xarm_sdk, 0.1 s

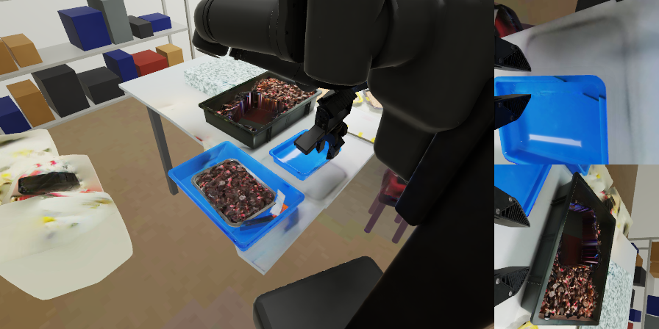R 437 -184 213, 54 64 -54, 77 -64 -1, 50. L 255 -3 92, 28 -24 -93, 90 40 17, 30. Camera -314 452 657, 70 -23 -67, -32 -95 0
right.set_servo_cartesian([437.2, -184.0, 213.0, -179.4, -57.0, 49.4])
right.set_gripper_position(390)
left.set_servo_cartesian([254.5, -3.3, 92.0, 169.8, 19.1, 110.5])
left.set_gripper_position(239)

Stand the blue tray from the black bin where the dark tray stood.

right.set_servo_cartesian([437.2, -183.7, 212.9, -179.3, -57.0, 49.4])
left.set_servo_cartesian([256.1, -4.0, 128.1, 169.5, 19.5, 110.1])
left.set_gripper_position(251)
